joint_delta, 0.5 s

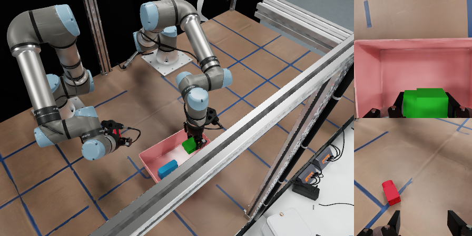R joints 73 -75 111 -89 -65 -152, 411 -239 107, -42 56 -72, 80 60 0, 66. L joints -111 -131 -64 -75 91 -104, 662 -10 127, -1 2 -100, 99 -11 -1, 56. Camera 1143 -543 1172, -48 42 -77, 65 76 1

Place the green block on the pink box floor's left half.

R577528501526371342499 L513440440622501501480
